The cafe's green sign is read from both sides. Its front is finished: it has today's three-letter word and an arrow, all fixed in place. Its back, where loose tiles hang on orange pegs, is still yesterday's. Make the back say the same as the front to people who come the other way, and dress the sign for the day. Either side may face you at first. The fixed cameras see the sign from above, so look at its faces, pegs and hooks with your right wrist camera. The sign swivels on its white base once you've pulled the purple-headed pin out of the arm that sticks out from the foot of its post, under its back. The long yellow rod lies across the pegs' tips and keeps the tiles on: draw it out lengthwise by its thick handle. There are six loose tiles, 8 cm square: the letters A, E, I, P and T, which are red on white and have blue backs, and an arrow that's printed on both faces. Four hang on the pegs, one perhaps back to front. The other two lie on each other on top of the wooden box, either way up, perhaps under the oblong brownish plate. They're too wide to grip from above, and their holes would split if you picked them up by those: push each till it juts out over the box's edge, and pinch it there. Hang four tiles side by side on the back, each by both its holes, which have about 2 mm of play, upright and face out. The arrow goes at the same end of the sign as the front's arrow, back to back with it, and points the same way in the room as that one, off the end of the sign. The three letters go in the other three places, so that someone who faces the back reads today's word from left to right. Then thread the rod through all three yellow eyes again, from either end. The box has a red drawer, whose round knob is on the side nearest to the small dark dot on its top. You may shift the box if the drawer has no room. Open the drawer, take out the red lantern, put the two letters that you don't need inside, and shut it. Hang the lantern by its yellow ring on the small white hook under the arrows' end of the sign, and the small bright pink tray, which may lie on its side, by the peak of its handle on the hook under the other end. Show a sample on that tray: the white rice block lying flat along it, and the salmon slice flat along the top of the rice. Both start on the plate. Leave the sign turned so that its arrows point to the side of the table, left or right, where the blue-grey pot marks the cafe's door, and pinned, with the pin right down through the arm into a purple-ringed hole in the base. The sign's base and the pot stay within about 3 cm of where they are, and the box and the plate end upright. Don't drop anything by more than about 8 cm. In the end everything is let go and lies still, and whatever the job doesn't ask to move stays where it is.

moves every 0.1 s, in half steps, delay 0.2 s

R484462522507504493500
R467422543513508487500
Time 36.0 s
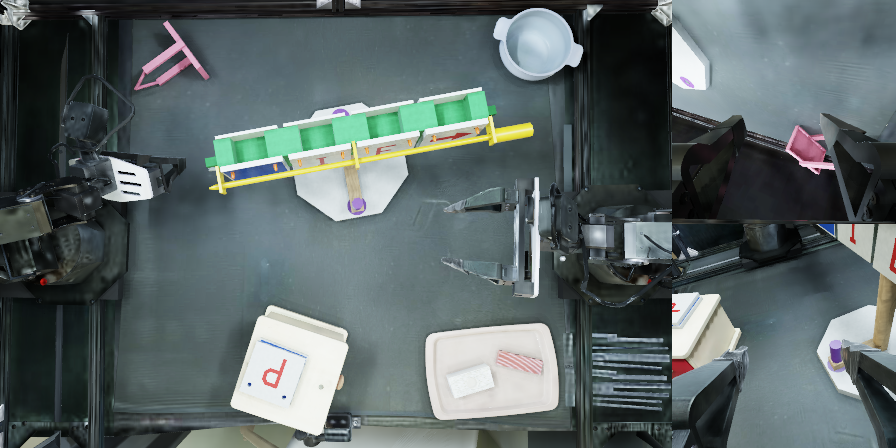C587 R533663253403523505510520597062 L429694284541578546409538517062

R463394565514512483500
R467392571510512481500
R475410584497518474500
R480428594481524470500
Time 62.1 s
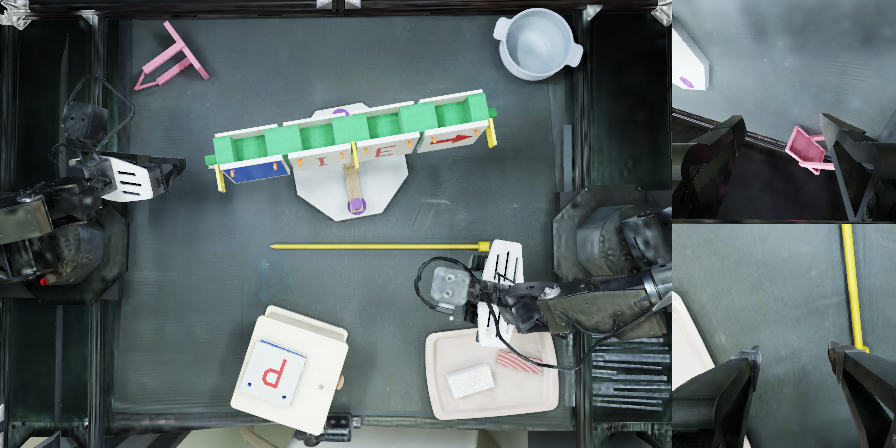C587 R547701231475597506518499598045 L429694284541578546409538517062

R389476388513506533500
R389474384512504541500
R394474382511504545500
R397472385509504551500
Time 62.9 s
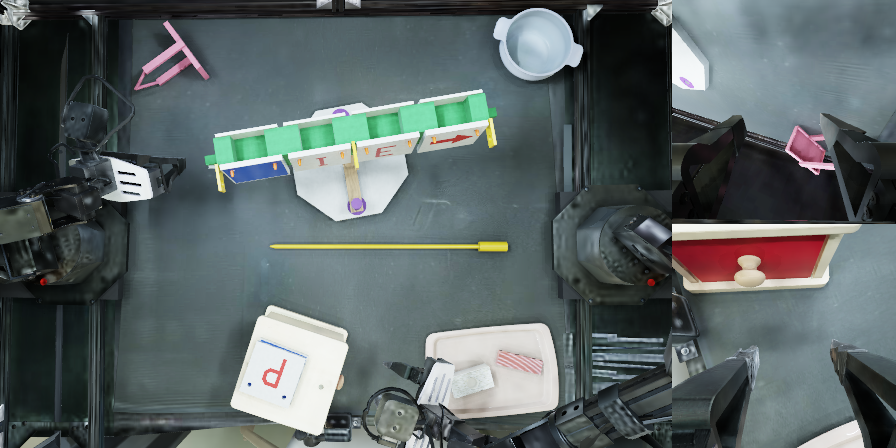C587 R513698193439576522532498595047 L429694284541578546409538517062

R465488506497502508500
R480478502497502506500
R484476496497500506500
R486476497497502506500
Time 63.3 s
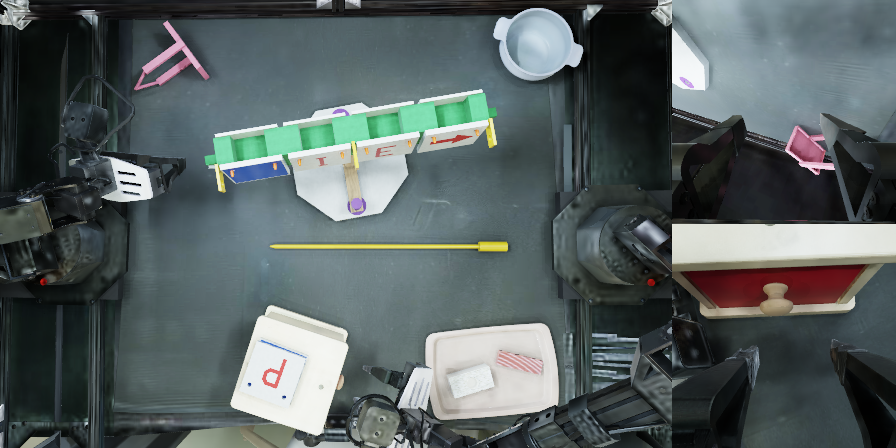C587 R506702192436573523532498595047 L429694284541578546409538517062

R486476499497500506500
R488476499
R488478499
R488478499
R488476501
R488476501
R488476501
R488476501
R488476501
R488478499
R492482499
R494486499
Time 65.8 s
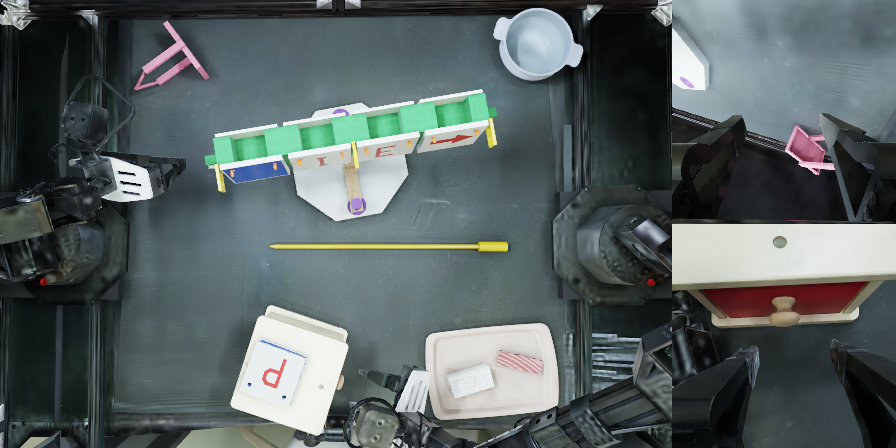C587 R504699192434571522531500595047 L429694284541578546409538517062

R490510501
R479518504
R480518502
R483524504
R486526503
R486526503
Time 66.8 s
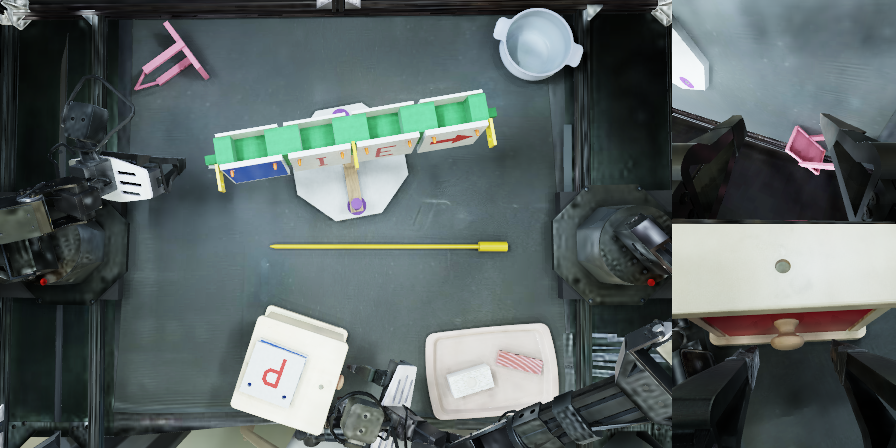C587 R499701193433571522531500595047 L429694284541578546409538517062

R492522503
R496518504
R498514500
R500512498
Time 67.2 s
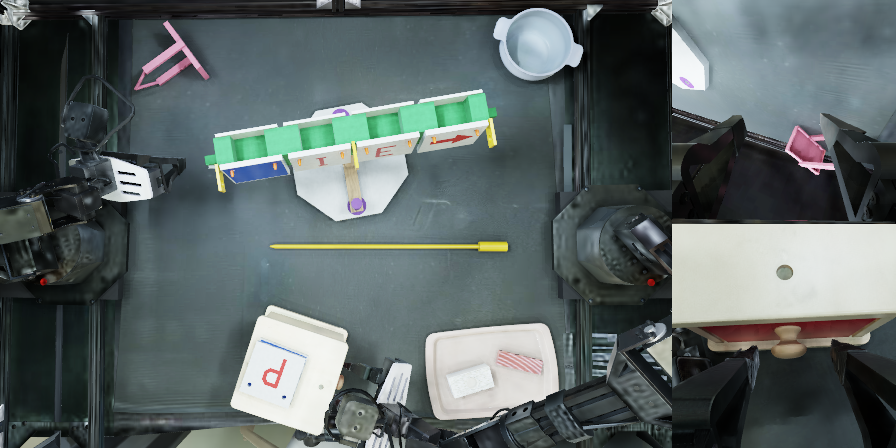C587 R498703193433571522531500595047 L429694284541579546409538517062

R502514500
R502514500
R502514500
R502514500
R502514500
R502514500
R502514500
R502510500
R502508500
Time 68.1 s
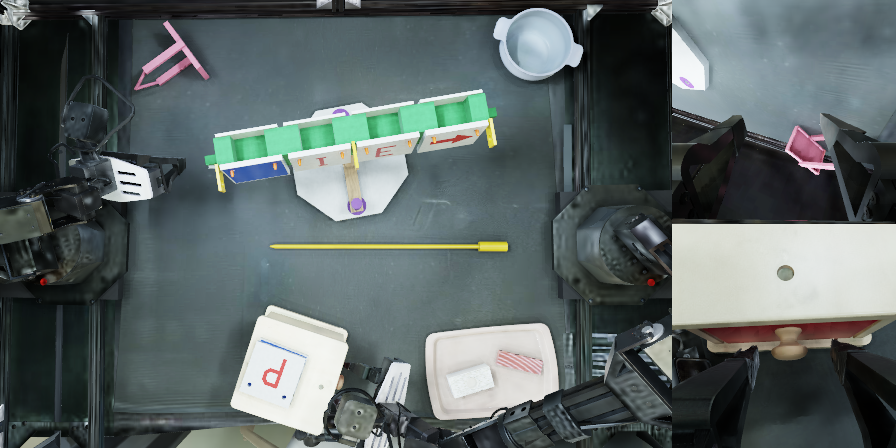C587 R497703193433571522531500595047 L429694284541579546409538517062

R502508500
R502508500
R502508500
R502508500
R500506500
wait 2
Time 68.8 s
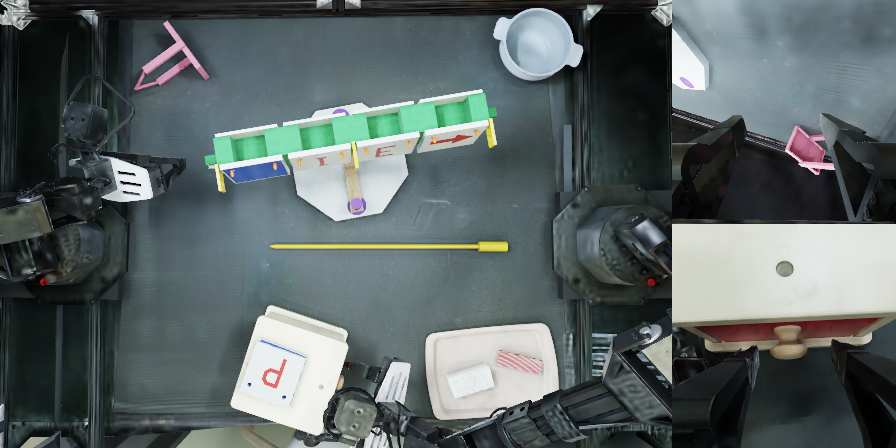C587 R498704193433571522531500595047 L429694284541579546409538517062

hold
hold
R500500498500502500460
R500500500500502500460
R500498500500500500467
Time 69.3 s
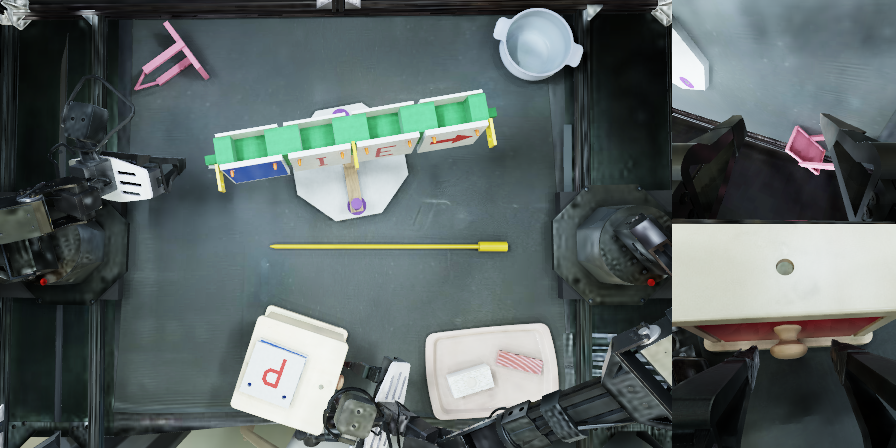C587 R498705193434571522531499595040 L429694284541579546409538517062

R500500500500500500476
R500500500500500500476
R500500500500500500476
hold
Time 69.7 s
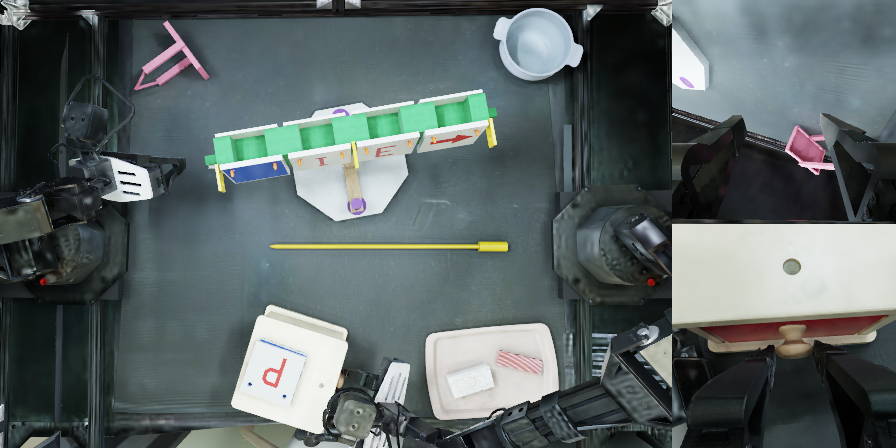C587 R497705193434571522532500595024 L429694284541579546409538517062

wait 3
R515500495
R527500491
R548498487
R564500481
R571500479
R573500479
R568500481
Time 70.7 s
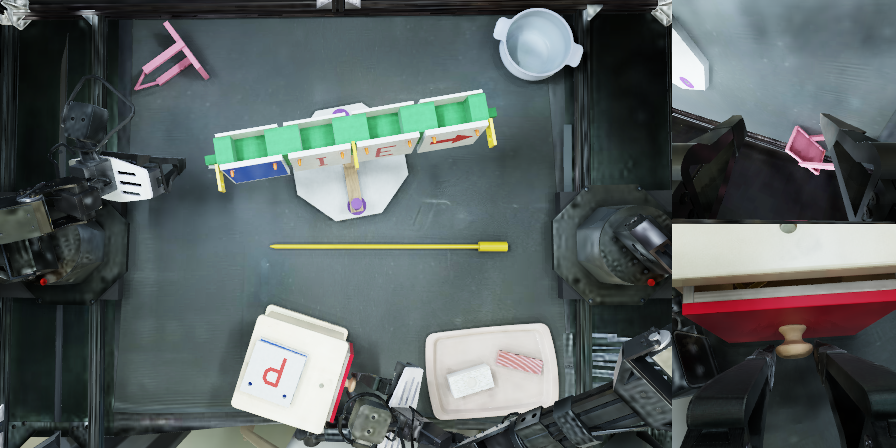C587 R504705191434571523532500595024 L429694284541579546409538517062

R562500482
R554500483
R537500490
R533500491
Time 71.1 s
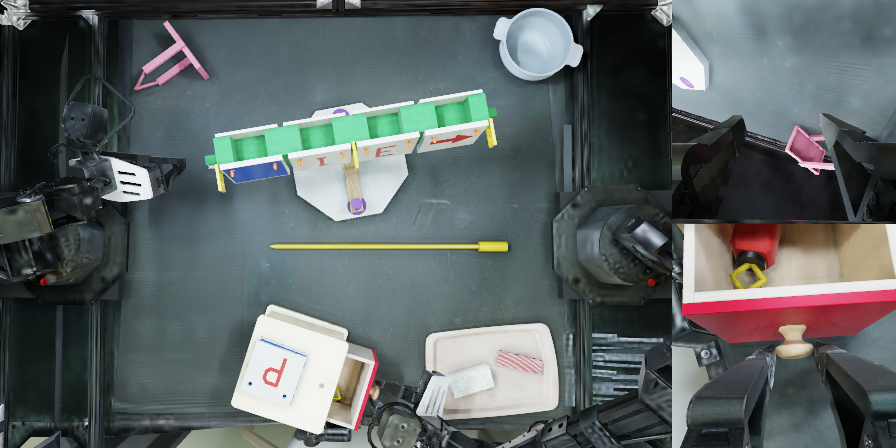C587 R513705188434571523533500594024 L429694284541579546409538517062

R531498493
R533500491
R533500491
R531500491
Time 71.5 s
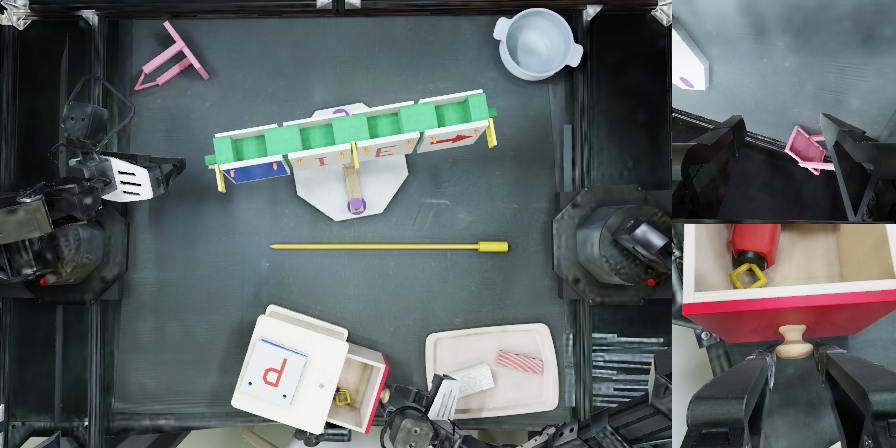C587 R517705187434571523533500594024 L429694284541579546409538517062

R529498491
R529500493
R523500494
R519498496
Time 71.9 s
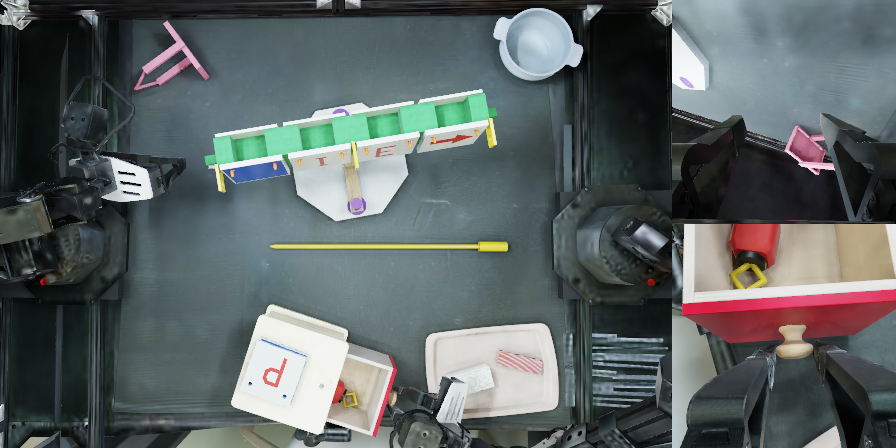C587 R519705186434571523533500594024 L429694284541579546409538517062

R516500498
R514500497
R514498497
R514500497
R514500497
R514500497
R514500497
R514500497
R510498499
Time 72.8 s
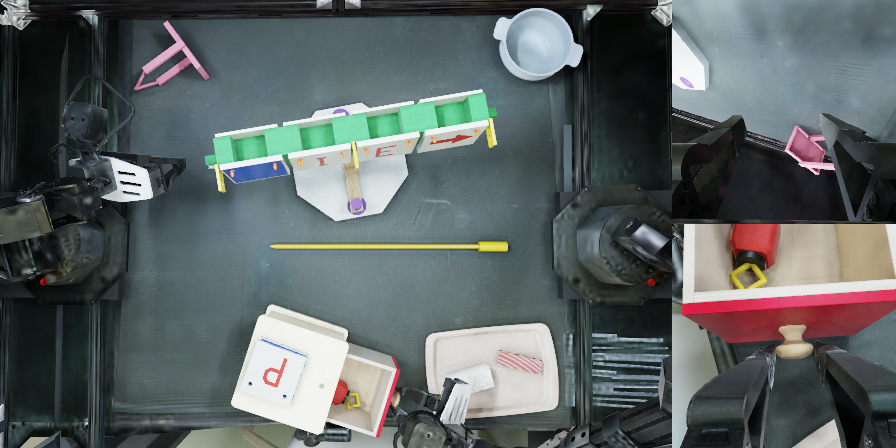C587 R521705186434571523533500594024 L429694284541579546409538517062

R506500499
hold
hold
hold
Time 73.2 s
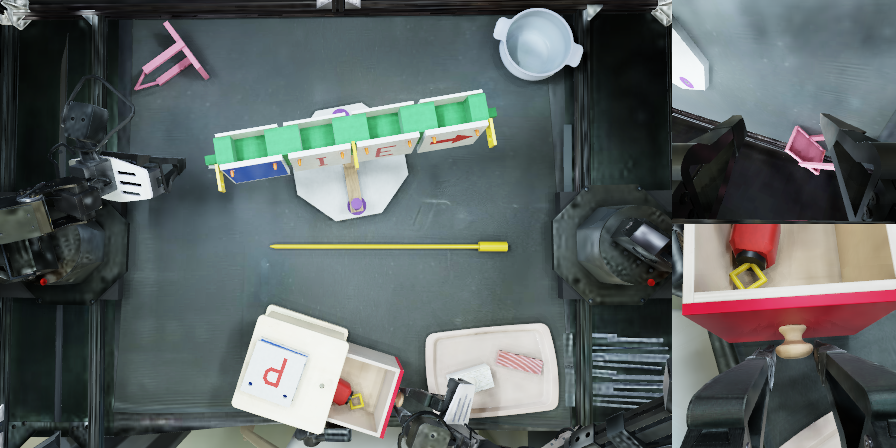C587 R522705185434571523532500595024 L429694284541579546409538517062

R500500500500500500516
R500500500500500500516
R500500500500500500514
hold
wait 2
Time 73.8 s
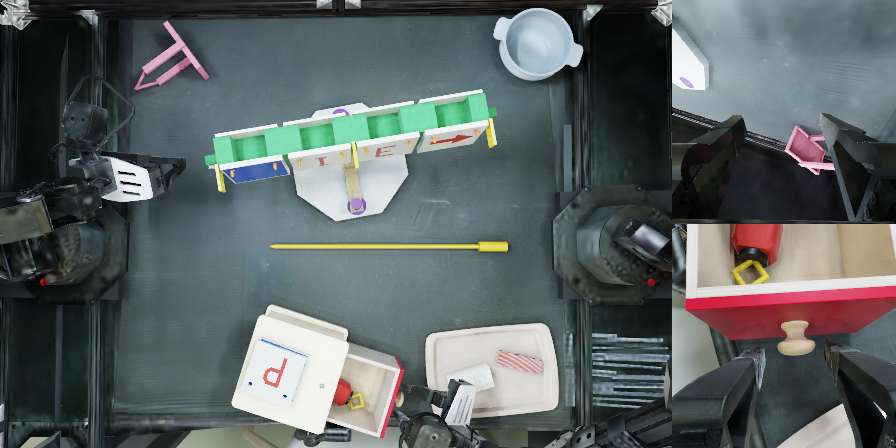C587 R522705185434571523532500595039 L429694284541579546409538517062

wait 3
R523478494
R548460487
R561448478504496496500
R563450476509490493500
R535458490522480480500
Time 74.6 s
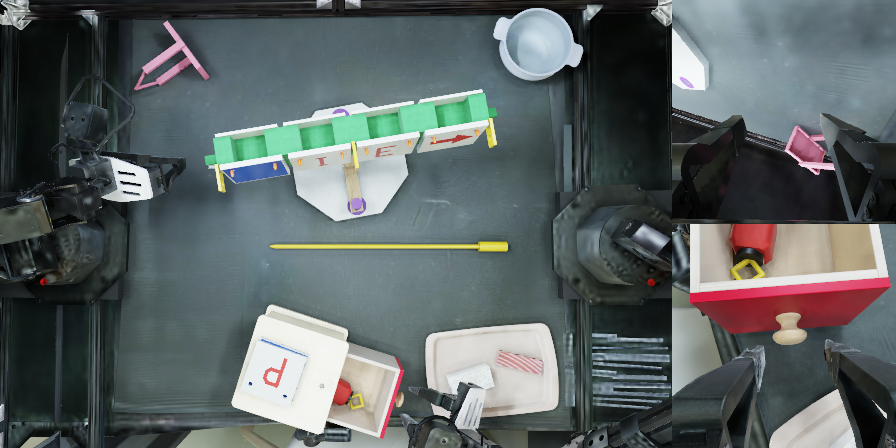C587 R526700184434571523533500594039 L429694284541579546409538517062

R508462499533468469500
R490464501536462464500
R482466502534460461500
R478468502530456461500
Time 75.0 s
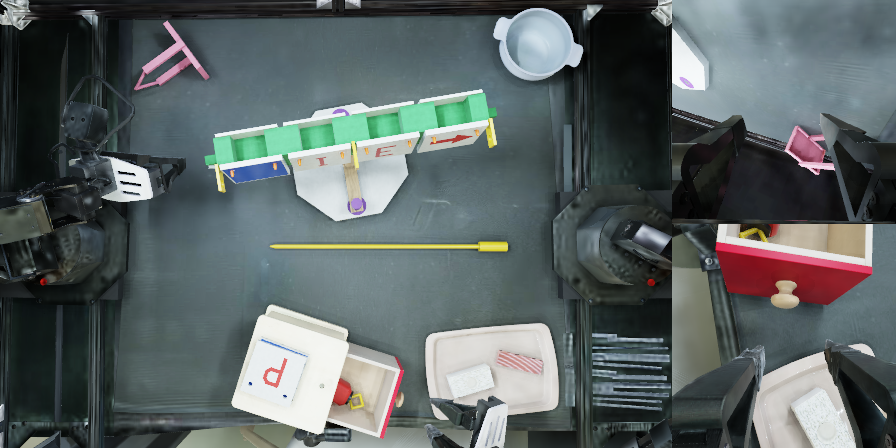C587 R533694183441576525514479597039 L429694284541579546409538517062

R476470500526452462500
R472474499522448464500
R470476499520446464500
R466480498516442463500
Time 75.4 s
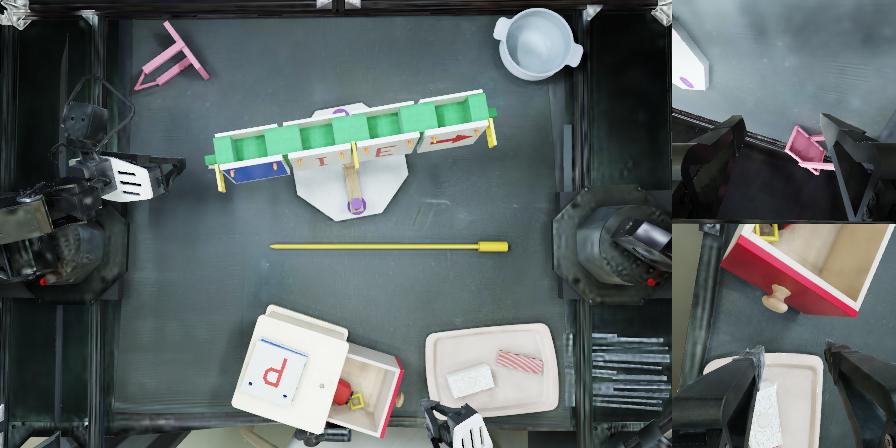C587 R530689185453584527476459588039 L429694284541579546409538517062

R466486497512442465500
R468494497509440467500
R468494497507438469500
R468494495503436472500
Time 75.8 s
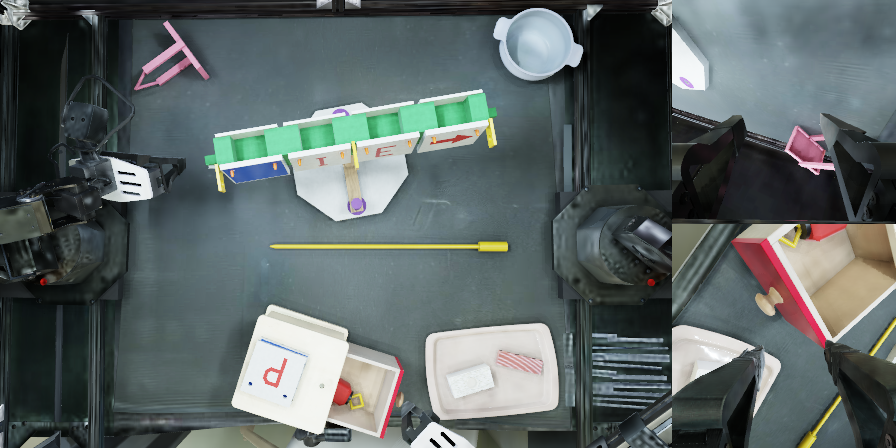C587 R526686186463590522440459568039 L429694284541579546409538517062

R468494495501436474500
R469496493498434478500
R471494493496432479500
R471494491494432481500
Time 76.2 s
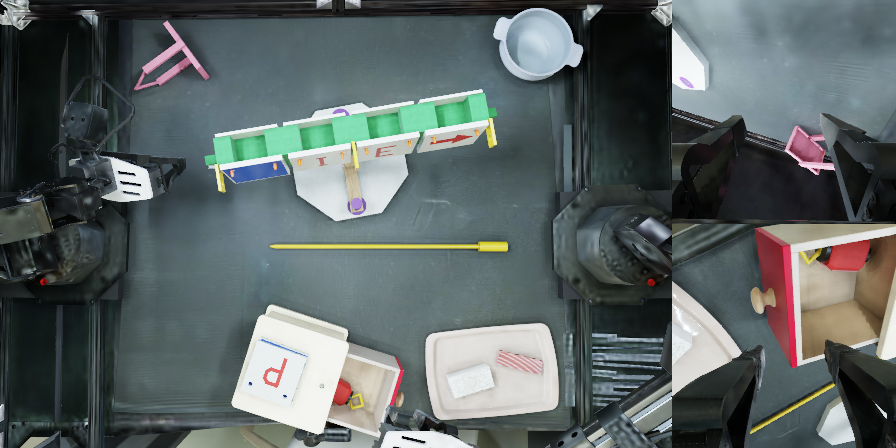C587 R520684186474596512408472528039 L429694284541579546409538517062

R471492491491432485500
R471494491491430489500
R471494491491430491500
R469494491490430495500
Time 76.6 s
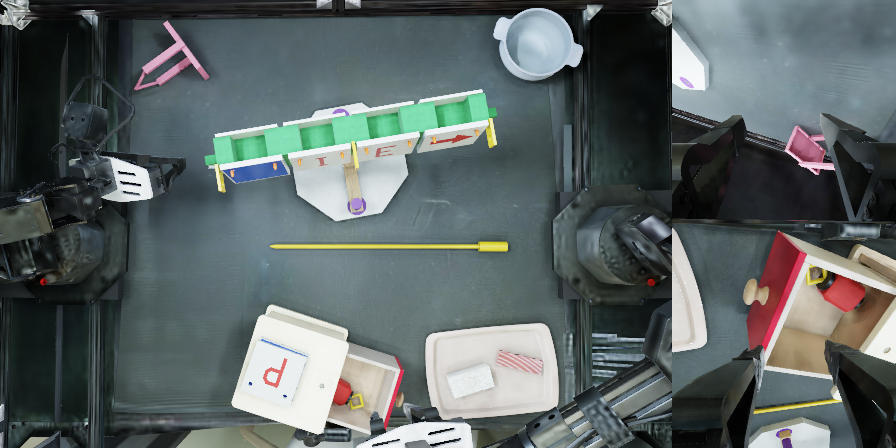C587 R516683186482598501403483483039 L429694284541579546409538517062

R469496493488430497500
R467498493488430501500
R465498492488430503500
R463498492485430507500
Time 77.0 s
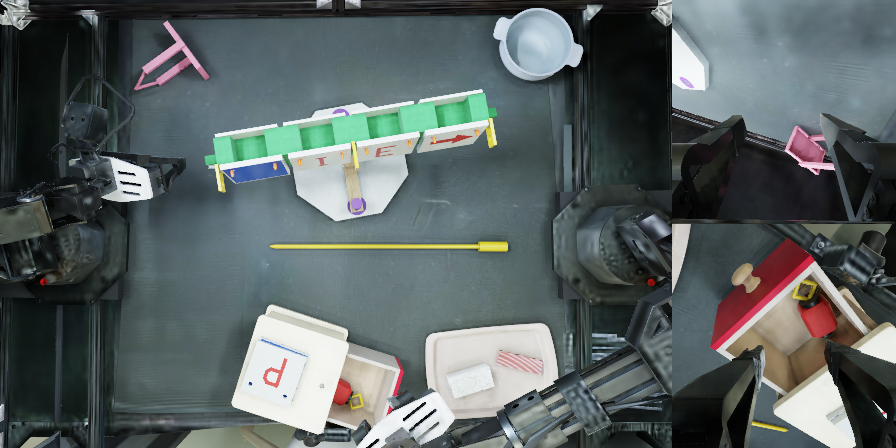C587 R512682186488599490421484440039 L429694284541579546409538517062

R461498492485432509500
R464508494487446509500
R471522493489458509500
R481540490491476505500
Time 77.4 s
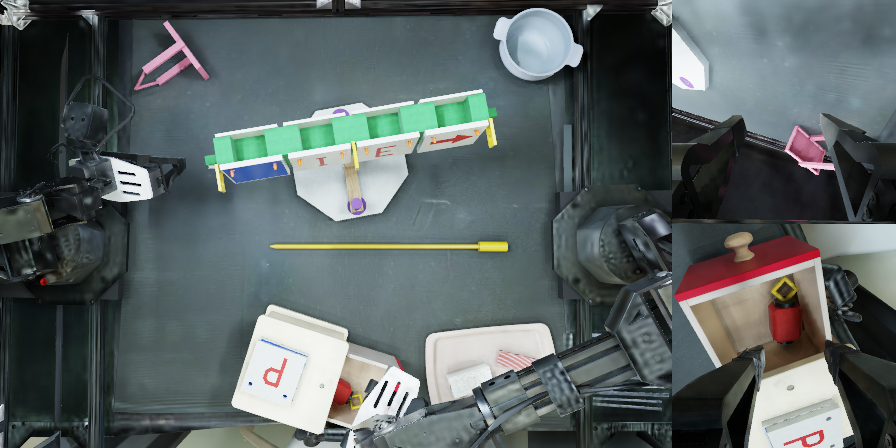C587 R507682186491598480452478415039 L429694284541579546409538517062

R489558491494492501500
R497548494
R500528496
R500514498
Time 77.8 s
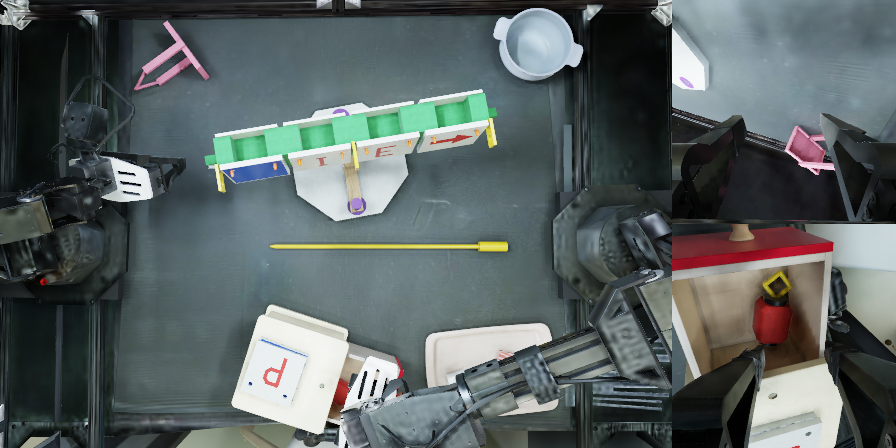C587 R503688186490596474471473408039 L429694284541579546409538517062

R502512498
R500510498
R500510498
R500510498
R500510498
R500510498
R500508498
R500508498
R500508498
R500508496
R500508498
R500508498
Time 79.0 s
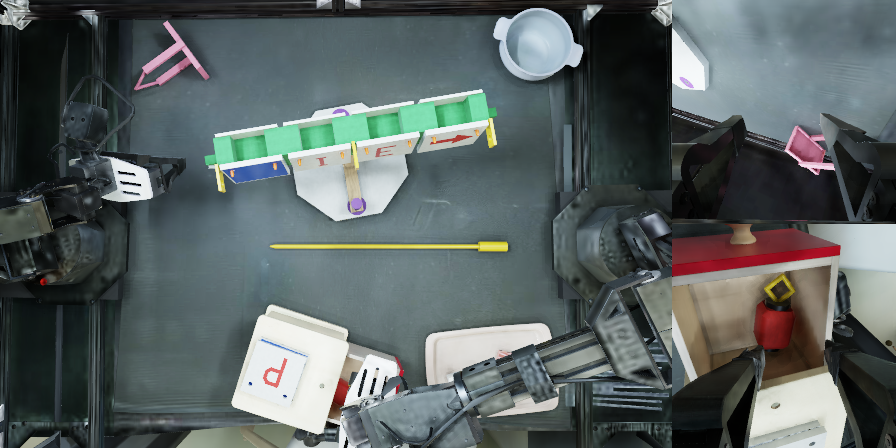C587 R504690186490596474471473408039 L429694284541579546409538517062

R500508498
R500508498
R500506496
R500506498
R500504498
hold
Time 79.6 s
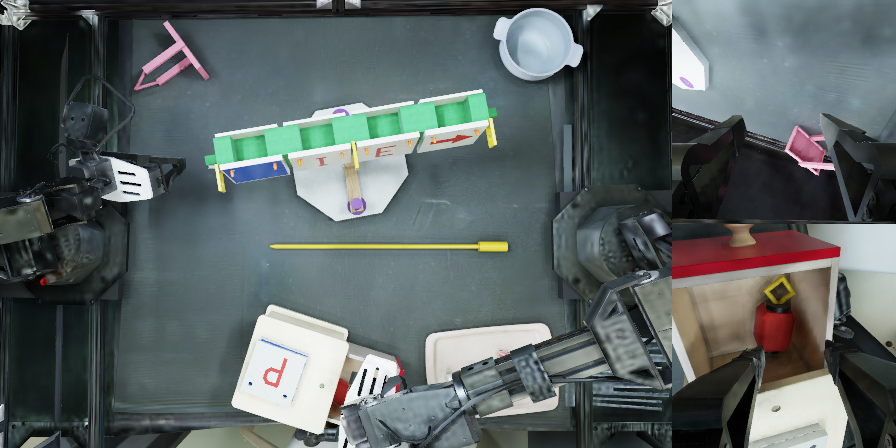C587 R504690186491596474470472409039 L429694284541579546409538517062

hold
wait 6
R498516500
R498534502
R500546504502498500500
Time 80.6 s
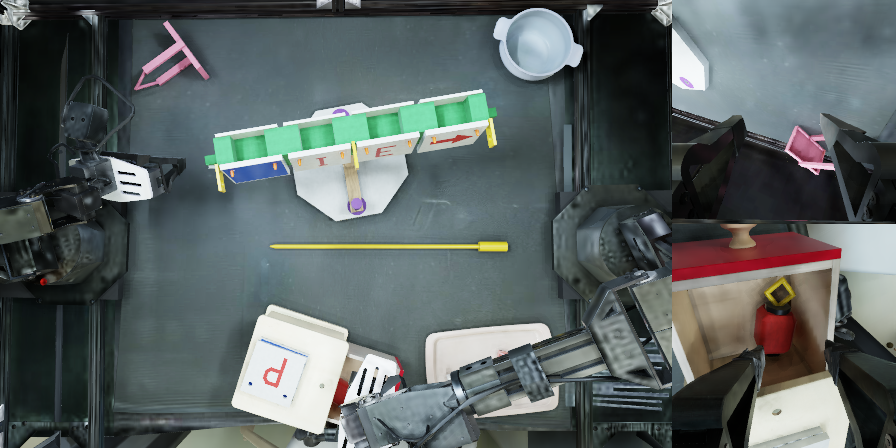C587 R504691185491596473470472409039 L429694284541579546409538517062

R501544506
R502536504
R502528504
R504526502
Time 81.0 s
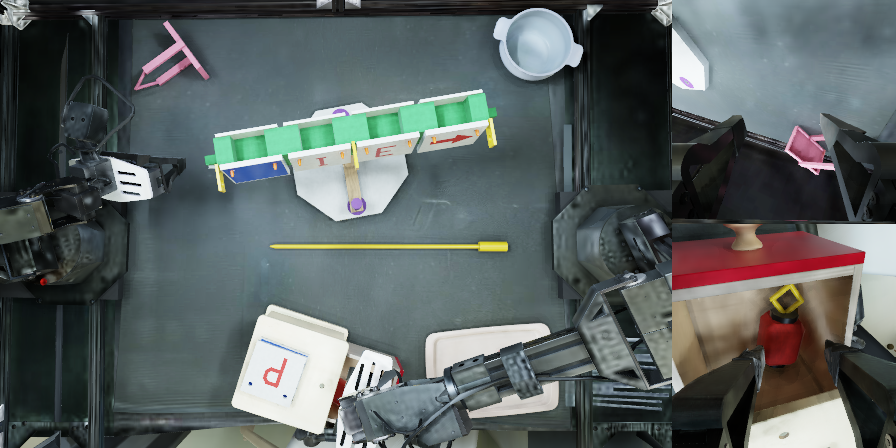C587 R503697186491596474471472408039 L429694284541579546409538517062

R504524502
R504518502
R504516502
R504518502
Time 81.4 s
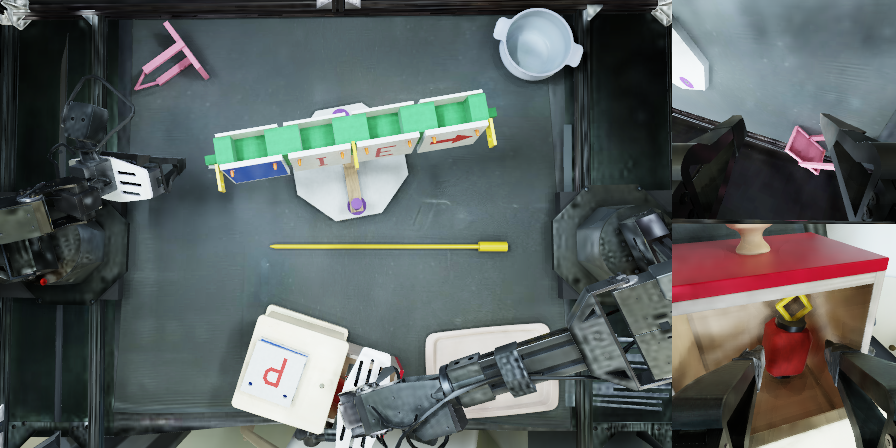C587 R503701186491596474471472408039 L429694284541579546409538517062

R504520502
R504520502
R504514502
R504508502
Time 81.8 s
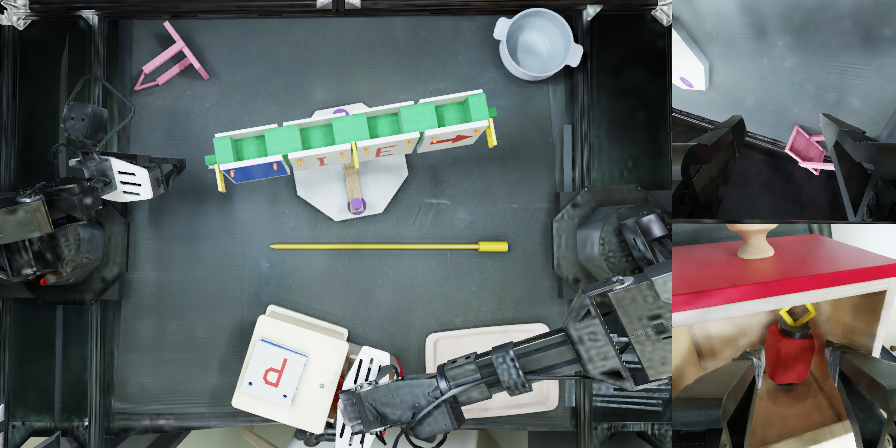C587 R503703186491596474471472408039 L429694284541579546409538517062

R506504503
R504504502
R504504502
R504504502
R504504502
R504502502
R504504502
R504504502
R504504502
R504504502
R504504502
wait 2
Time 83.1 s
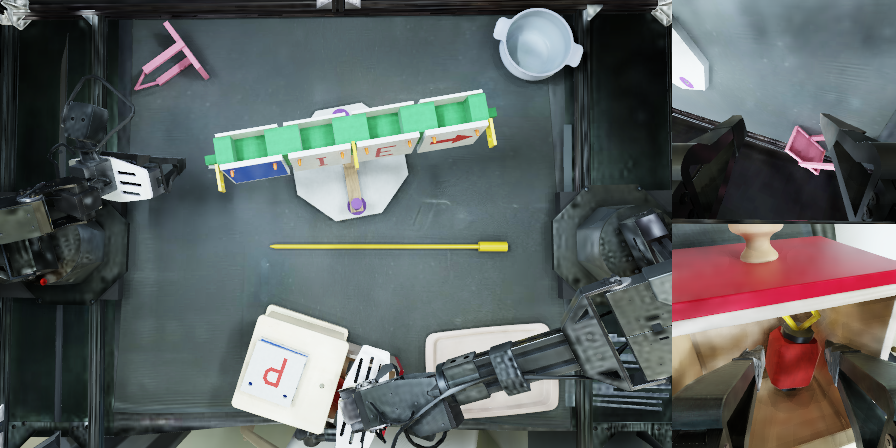C587 R503704186491596474471472408039 L429694284541579546409538517062

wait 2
R502504496
R501510494
R500514496
R501514494498500502500
R500514496
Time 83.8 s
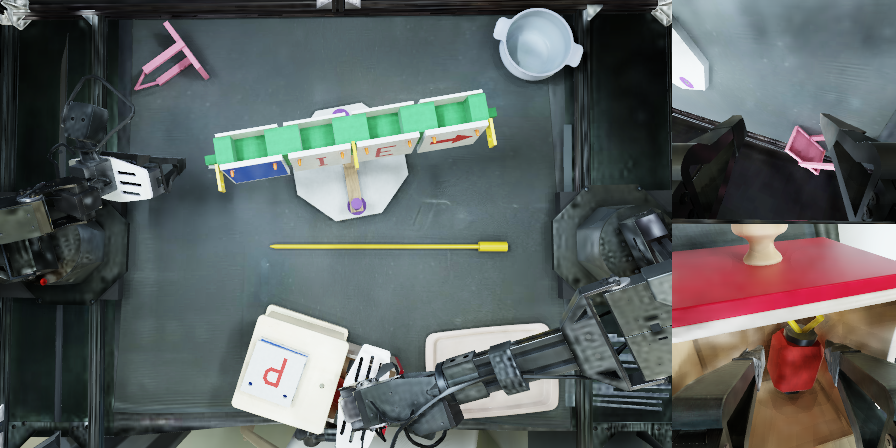C587 R503706186491596474471473408039 L429694284541579546409538517062

R500514498
R502510496
R502506498
R504504500506500497500
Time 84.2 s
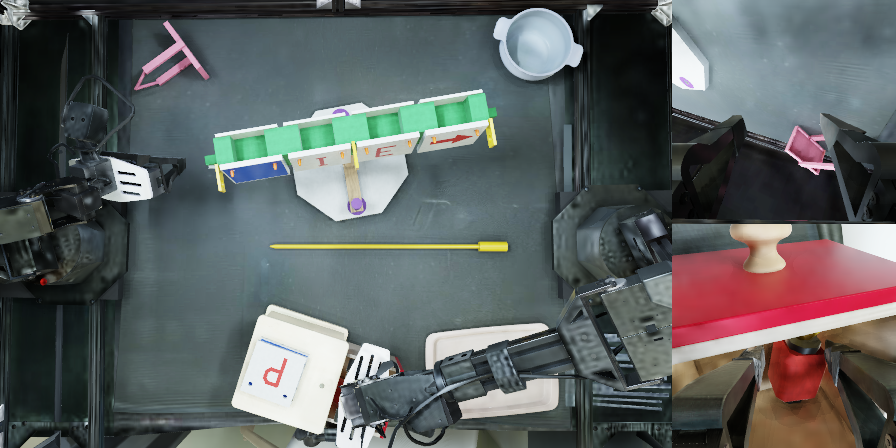C587 R503708186490596473471471409039 L429694284541579546409538517062

R506504505511500495500
R501500506513500495500
R497496506512500497500
R498494504514498497500
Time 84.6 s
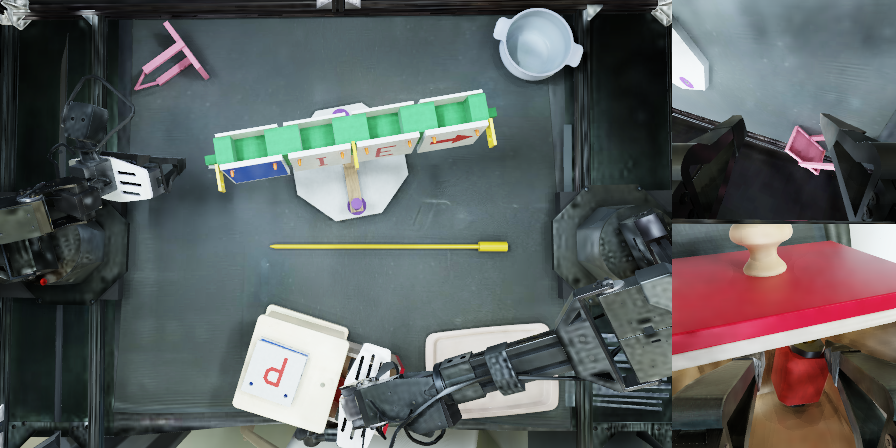C587 R504708187492597476470475408039 L429694284541579546409538517062

R498494504514498497500
R496494502510500499500
R496494498
R495494493
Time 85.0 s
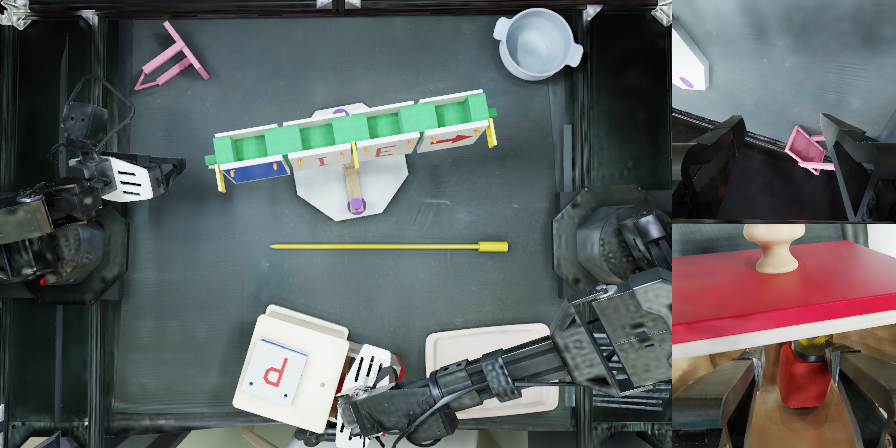C587 R504709188495599484469483406039 L429694284541579546409538517062

R495494493
R495494493
R495494493
R495494493
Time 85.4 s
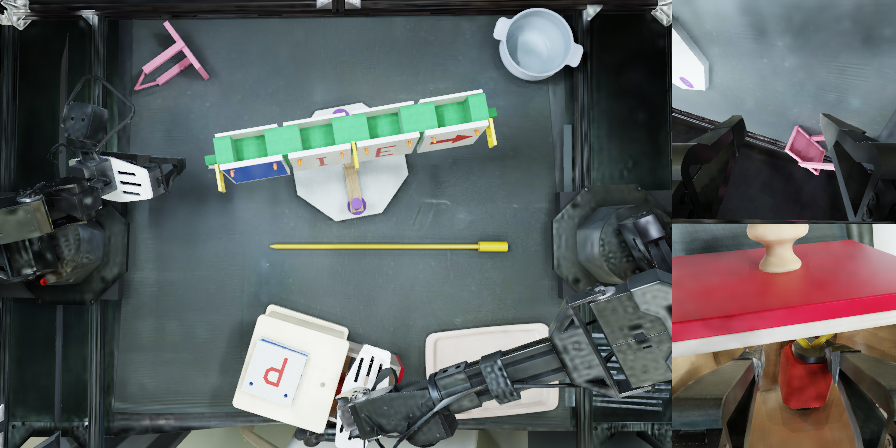C587 R504709189496599486469485406039 L429694284541579546409538517062

R495494493
R495494493
R495494493
R497496494
R497494492
R497494492
R497496494
R497494492
R497494492
R497496494
R497496494
R497494494
R497496494
R497496494
R497496494
R499496494
R497496494
R499496492
R499494494502498500500
R500494496504498500500
R502496500506498499500
R502496500508498499500
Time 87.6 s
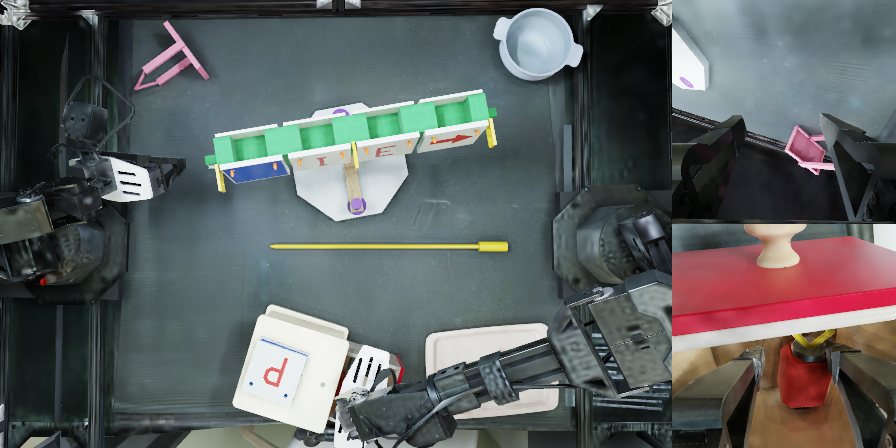C587 R504709189495599486469486406039 L429694284541579546409538517062

R502496500508498499500
R502496500508498499500
R502496500508496499495
R502496502510498497495
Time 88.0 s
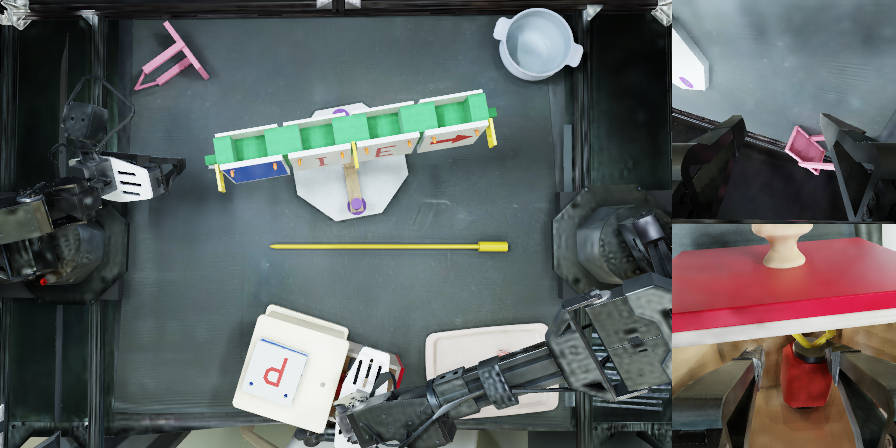C587 R504708190497600491470491405039 L429694284541579546409538517062

R502498502510498497500
R502498502508498499500
hold
hold
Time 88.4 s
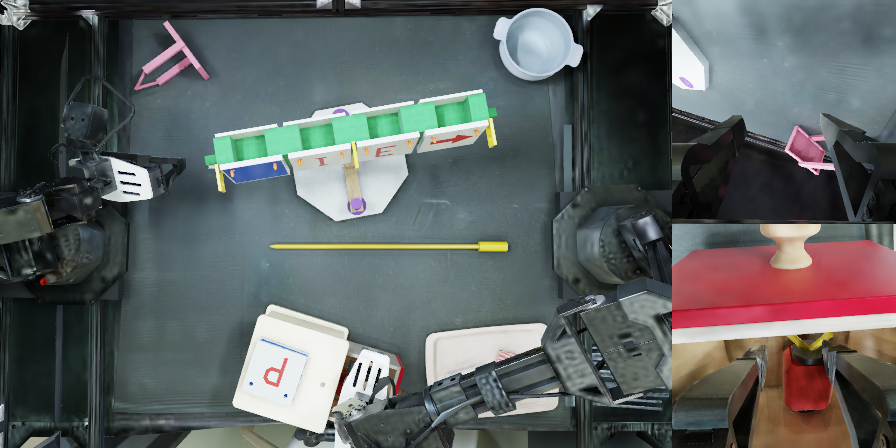C587 R505708190499600497470497405035 L429694284541579546409538517062

R498496498
R498496498
R498496496
R500498496
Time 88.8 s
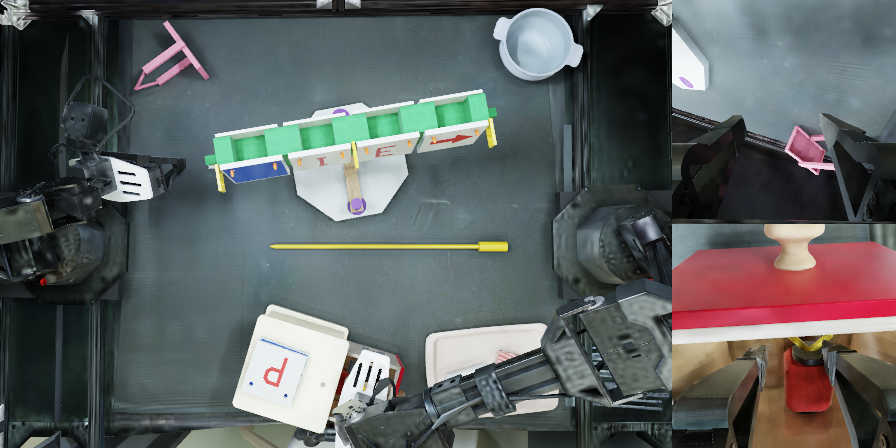C587 R505708191499600498471498404035 L429694284541579546409538517062

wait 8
R498500498498500504500
R498500496493500507500
R501500494493498509500
R502496496491498509500
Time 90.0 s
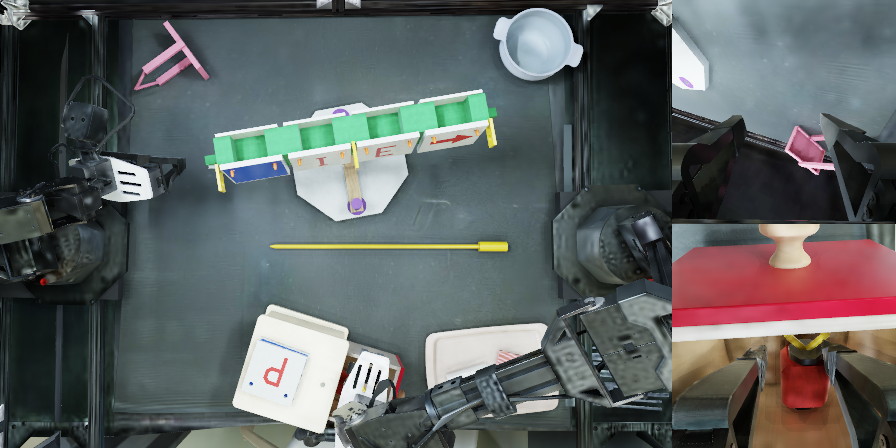C587 R504708190497600497471497404035 L429694284541579546409538517062

R502494496491498509506
R502494496491498509506
R500494498491500511506
R500492498491500511500
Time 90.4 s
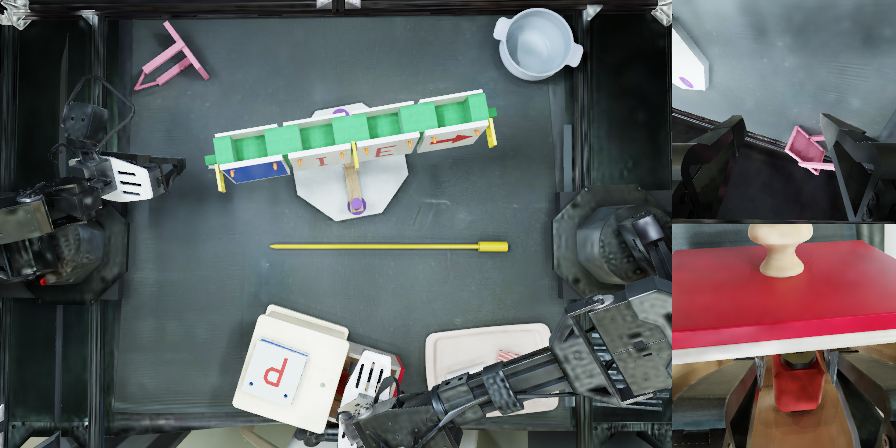C587 R504709189492599493472491405038 L429694284541579546409538517062

R500492500493500507500
R502494502
R497494506499500506500
R493494507501500508500
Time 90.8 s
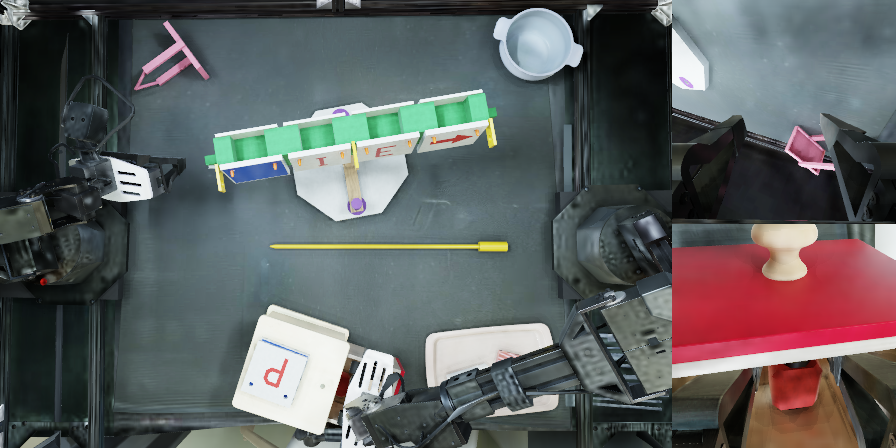C587 R504709188487599488473485405042 L429694284541579546409538517062

R491494509503500510500
R491496509503500510500
R491498509503500512500
R491498509503500512500
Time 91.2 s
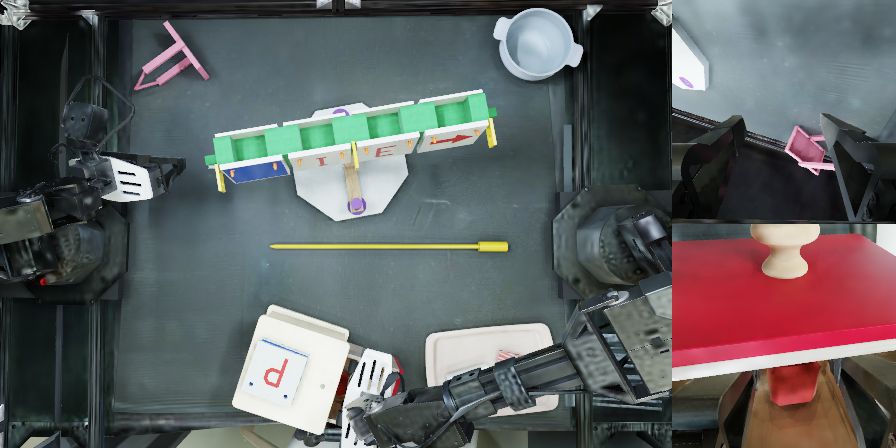C587 R502709188483598489474485405042 L429694284541579546409538517062

R491500509503500512500
R491500509503500510500
R497502510503500506500
R501502508
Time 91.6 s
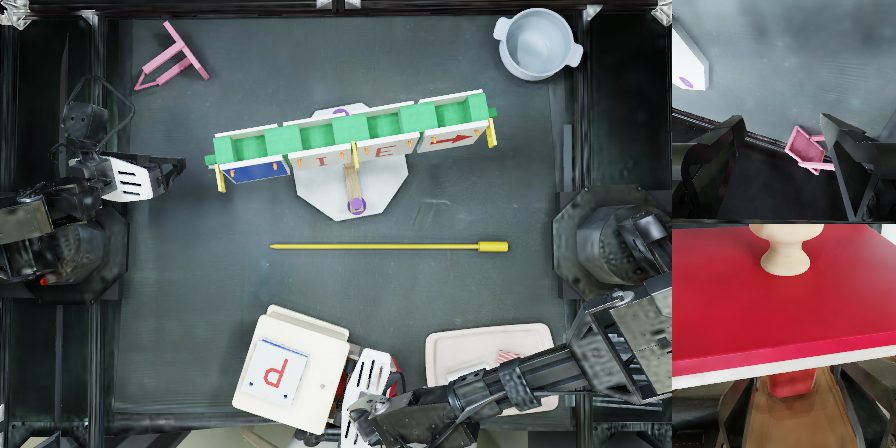C587 R499708189476596490475484405041 L429694284541579546409538517062

R503502506
R505502507
R503502506
R503502506
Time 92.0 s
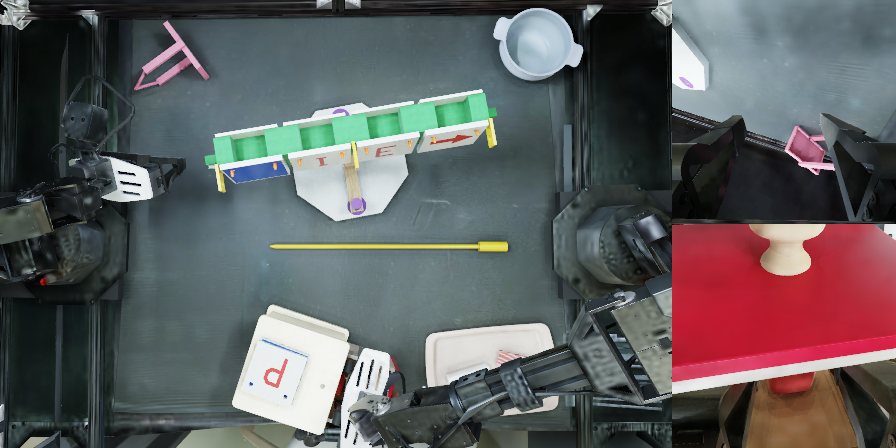C587 R499708189474596491475484405041 L429694284541579546409538517062

R505502507
R505502507
R503502506
R503502506
R505502507
R503502506
R503502506
R503502506
R503502506
R503502506
R503500506
R504500504
R504500504
R504502504
R502502504
